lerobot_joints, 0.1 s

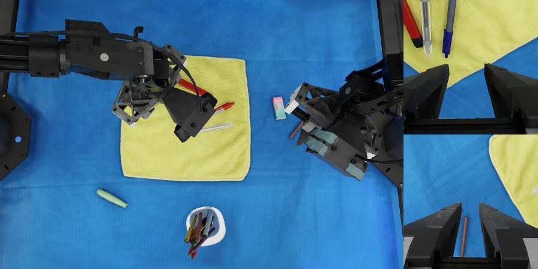R joints -3 -25 40 18 58 -69, -39 -189 177, -25 31 -92, 54 83 13, 15. L joints 6 10 10 7 73 42, 66 91 128, 11 6 -99, -78 62 -5, 31. Camera -162 4 791, 22 -1 -98, 1 -100 2
{"right_j1.pos": -2.5, "right_j2.pos": -24.6, "right_j3.pos": 39.7, "right_j4.pos": 18.4, "right_j5.pos": 58.2, "right_j6.pos": -68.9, "right_grip.pos": 23, "left_j1.pos": 6.1, "left_j2.pos": 9.7, "left_j3.pos": 9.7, "left_j4.pos": 6.9, "left_j5.pos": 73.0, "left_j6.pos": 42.0, "left_grip.pos": 46}

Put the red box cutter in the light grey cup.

{"right_j1.pos": 3.0, "right_j2.pos": -35.7, "right_j3.pos": 48.2, "right_j4.pos": 1.2, "right_j5.pos": 55.7, "right_j6.pos": -52.7, "right_grip.pos": 24, "left_j1.pos": 6.6, "left_j2.pos": 30.1, "left_j3.pos": -14.8, "left_j4.pos": 10.9, "left_j5.pos": 87.0, "left_j6.pos": 37.3, "left_grip.pos": 48}
